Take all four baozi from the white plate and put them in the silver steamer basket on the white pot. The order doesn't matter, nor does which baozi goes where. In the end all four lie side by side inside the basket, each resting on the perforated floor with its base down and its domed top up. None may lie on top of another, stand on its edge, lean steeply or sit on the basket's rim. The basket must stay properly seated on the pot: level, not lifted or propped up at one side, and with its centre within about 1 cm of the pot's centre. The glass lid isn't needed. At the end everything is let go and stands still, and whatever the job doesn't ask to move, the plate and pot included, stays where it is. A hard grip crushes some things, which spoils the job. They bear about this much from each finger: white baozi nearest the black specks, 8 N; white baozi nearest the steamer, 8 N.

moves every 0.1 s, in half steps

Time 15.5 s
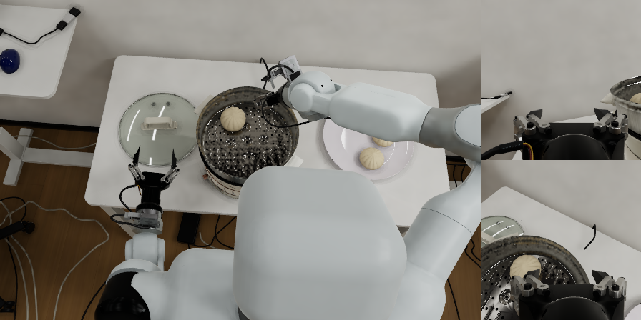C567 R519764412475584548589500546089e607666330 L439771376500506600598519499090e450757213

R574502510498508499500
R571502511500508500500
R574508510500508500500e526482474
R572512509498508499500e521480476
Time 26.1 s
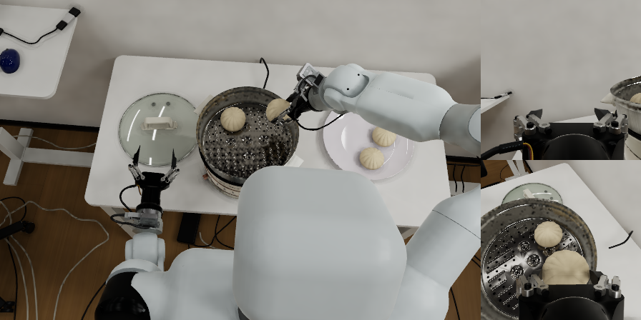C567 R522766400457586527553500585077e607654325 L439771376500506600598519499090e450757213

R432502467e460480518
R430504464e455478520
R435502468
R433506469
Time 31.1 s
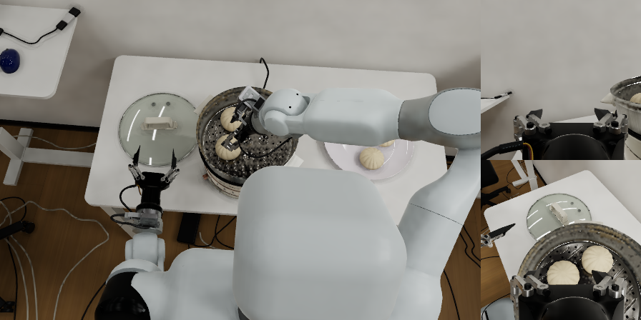C567 R492764384459587527555501583089e594654332 L439771376500506600598519499090e450757213

R569476507504512502500e536458461
R579498503501514498500e533462462
R584500503502512496500
R579500503500512500500
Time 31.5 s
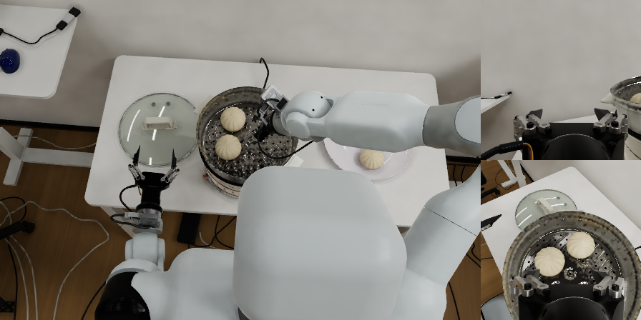C567 R506763384461587530562500579089e602649326 L439771376500506600598519499090e450757213

R579502503500514500500
R579502503500516500500e535482463
R577500502500516500500e532478461
R580500501500516500500
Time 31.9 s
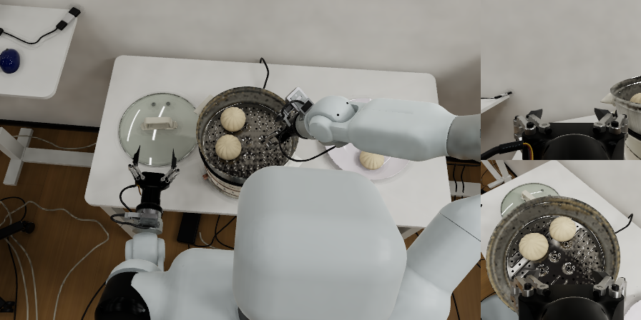C567 R521764384464587533569501572089e609647319 L439771376500506600598519499090e450757213

R577500502500516500500
R579502503500518500500
R577502502500518500500
R578506500500518500500e532494461
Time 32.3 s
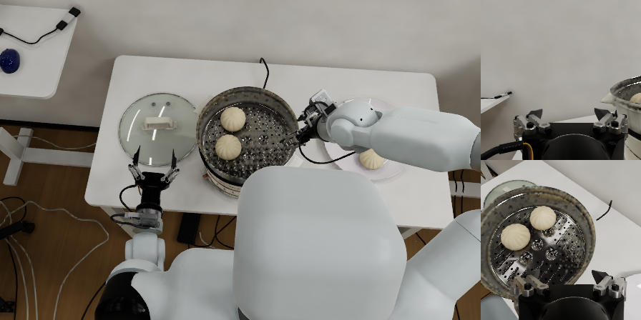C567 R535765384468587537577501564089e617648311 L439771376500506600598519499090e450757213

R578510500501518498500e529496462
R576516500501518498500
R572520500500518500500
R570526499500518500500
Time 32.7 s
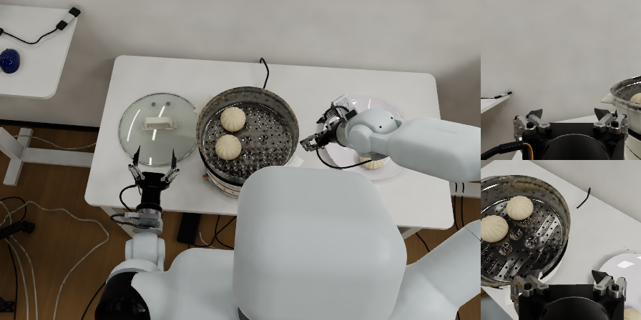C567 R550769384474588540584500554089e623649305 L439771376500506600598519499090e450757213

R569530501500518500500
R568536498500518500500
R568540498500518500500
R568542498497518501500
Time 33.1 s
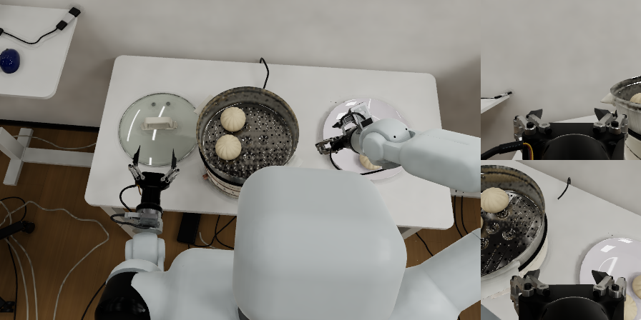C567 R562775384479588543590500544089e628653302 L439771376500506600598519499090e450757213

R565544499498518499500
R565546499500518500500
R564548497500516500500
R566548498498516499500
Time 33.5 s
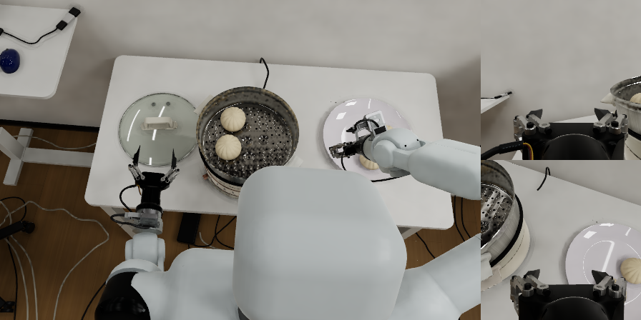C567 R574784384483588545594500534089e631658300 L439771376500506600598519499090e450757213

R566548498498516499500
R565548499498516499500
R564550497498516499500e518538488
R564550497500516500500e519540486
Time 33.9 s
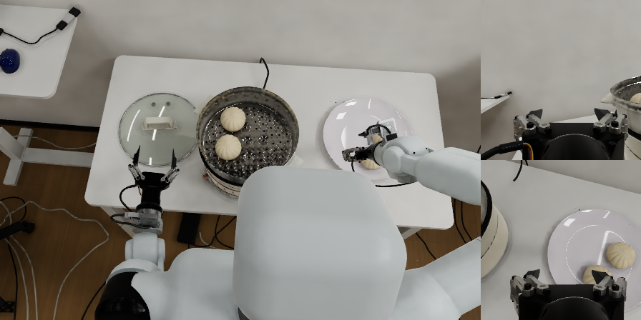C567 R584792384488588545597500526089e633663298 L439771376500506600598519499090e450757213

R562548496500516500500
R564548497498514499500
R560546497498512499500
R542532498500508500500
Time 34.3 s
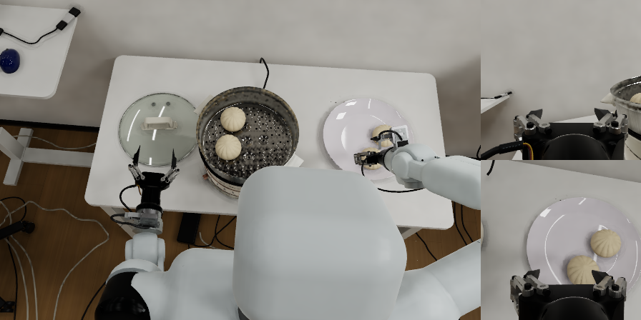C567 R596801383492588546599500516089e636668297 L439771376500506600598519499090e450757213

R534528497500504500500e508520492
R536526498500504500500
R536526498498506499500
R524516499
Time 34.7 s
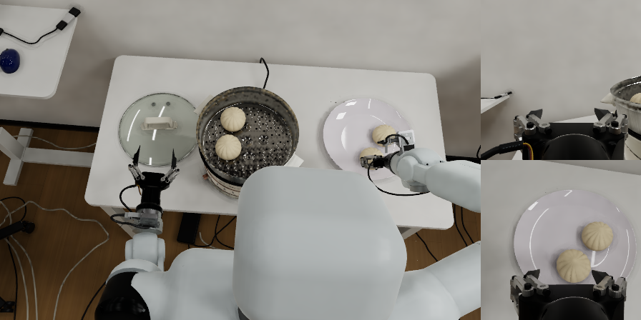C567 R602806383493589546599500514089e637671297 L439771376500506600598519499090e450757213

R519512501501504498500
R516510503
R517512501
R516510503500502500500
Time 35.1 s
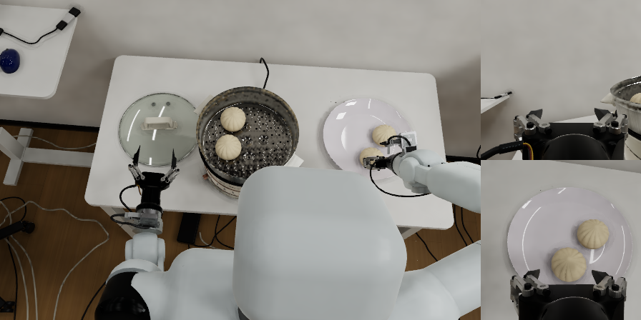C567 R605808383494589546599500512089e637672297 L439771376500506600598519499090e450757213

R514510502
R513510499e505510493
R513510499500502500500e505512493
R511506500
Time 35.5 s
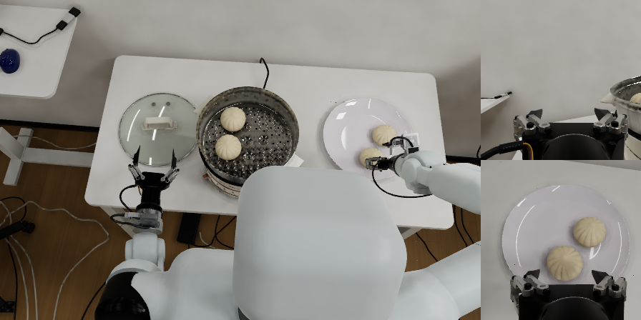C567 R607810383495589546599500511089e637674297 L439771376500506600598519499090e450757213

R506502500
hold
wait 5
R500510504
R498518510
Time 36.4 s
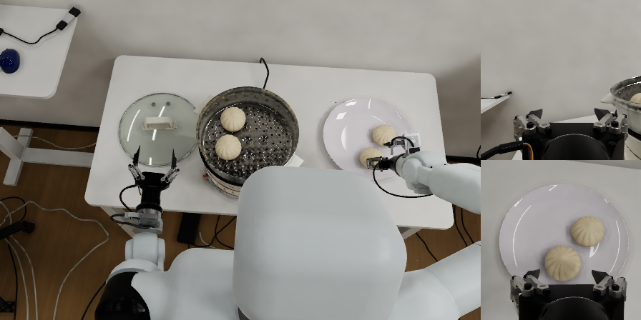C567 R608811383495589546599500510089e637675298 L439771376500506600598519499090e450757213

R493534517
R489542521
R492532514
R493528510
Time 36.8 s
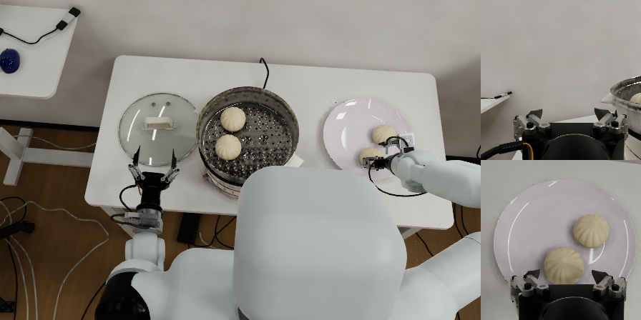C567 R607817387495589546599500510089e634678304 L439771376500506600598519499090e450757213

R494526515
R495526513
R496518509e496518509
R497514507e498516506
